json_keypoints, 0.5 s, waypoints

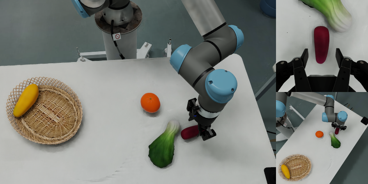R 449 514 63, 0 0 -100, -72 -69 0, 62. Camera 809 438 887, -44 -18 -88, -39 92 1
{"arm": {"points": [448.5, 514.6, 183.0, 478.4, 542.6, 63.0, 419.2, 485.8, 63.0]}}

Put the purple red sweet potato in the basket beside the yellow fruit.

{"arm": {"points": [448.7, 514.7, 140.3, 477.0, 541.2, 20.3, 420.8, 487.1, 20.4]}}
